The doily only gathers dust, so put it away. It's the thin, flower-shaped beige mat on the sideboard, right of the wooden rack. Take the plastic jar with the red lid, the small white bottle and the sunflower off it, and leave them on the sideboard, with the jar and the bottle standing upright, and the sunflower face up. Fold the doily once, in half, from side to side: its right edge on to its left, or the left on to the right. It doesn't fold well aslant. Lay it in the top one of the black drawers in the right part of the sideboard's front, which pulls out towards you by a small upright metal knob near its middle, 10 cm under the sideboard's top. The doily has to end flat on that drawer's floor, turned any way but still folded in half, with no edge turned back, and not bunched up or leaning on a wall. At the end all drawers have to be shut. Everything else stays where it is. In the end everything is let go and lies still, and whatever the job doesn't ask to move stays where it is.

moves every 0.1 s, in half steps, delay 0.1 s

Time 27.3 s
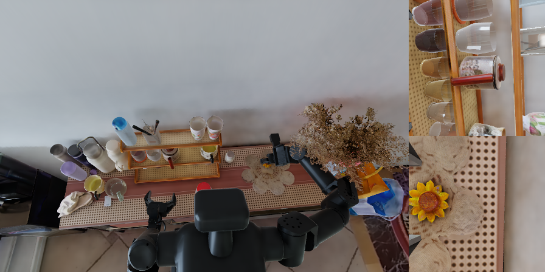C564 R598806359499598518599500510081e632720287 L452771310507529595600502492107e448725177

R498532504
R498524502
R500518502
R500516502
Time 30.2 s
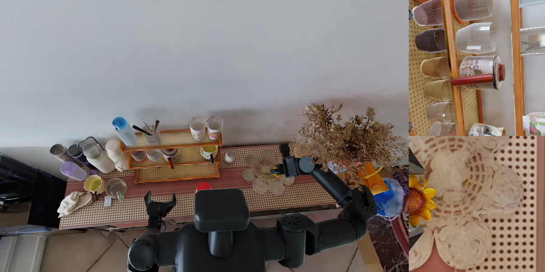C564 R610806343498599517599500510064e641710273 L452771310507529595600502492107e448725177

R528498462
R532498464
R540496462
R557496451
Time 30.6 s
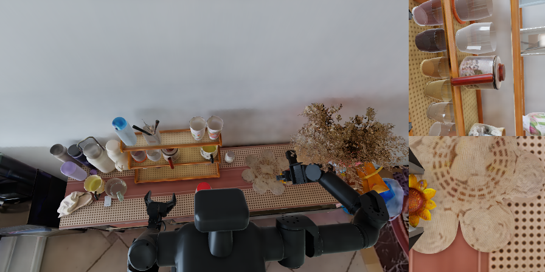C564 R620806333498599517599500510064e644702266 L452771310507529595600502492107e448725177

R534498468
R538498474
R548496473
R566496466
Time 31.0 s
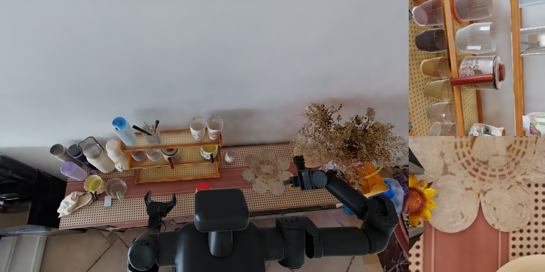C564 R627806327498599517599500510064e646695262 L452771310507529595600502492107e448725177

R541496478
R543496480
R553496479
R572496472
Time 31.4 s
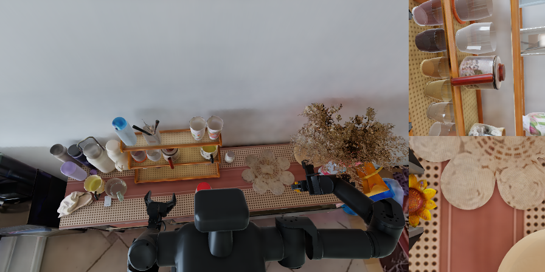C564 R637806322498599517599501511064e646690259 L452771310507529595600502492107e448725177

R545498483e498474500
R545498483e498474502
R554500475
R564500474
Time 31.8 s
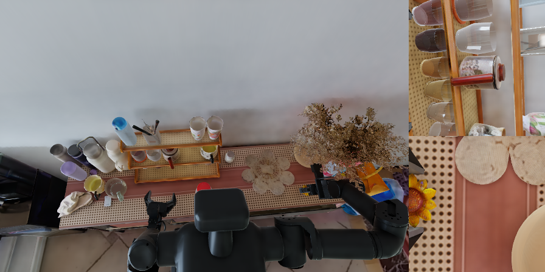C564 R648806318498599517599501511064e646685258 L452771310507529595600502492107e448725177

R543498482
R525512491
R516524497
R508528496
